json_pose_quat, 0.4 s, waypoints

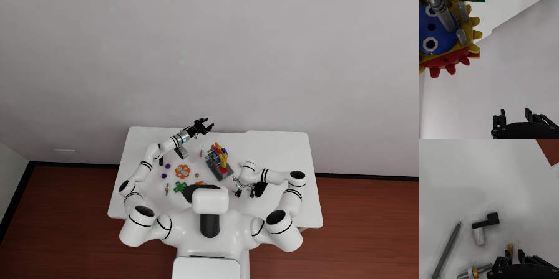R 277 -147 37, 2 2 -100, -86 51 -1, 18. L 561 29 307, 63 -76 -12, 77 64 -4, 42. Camera -157 -18 1373, 50 3 -87, 4 -100 -2
{"right": {"position": [0.277, -0.147, 0.037], "rotation": [0.013, -0.495, 0.869, 0.005], "gripper": 0.018}, "left": {"position": [0.561, 0.029, 0.307], "rotation": [0.593, 0.304, 0.685, -0.293], "gripper": 0.042}}

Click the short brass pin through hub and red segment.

{"right": {"position": [0.277, -0.147, 0.014]}, "left": {"gripper": 0.041}}
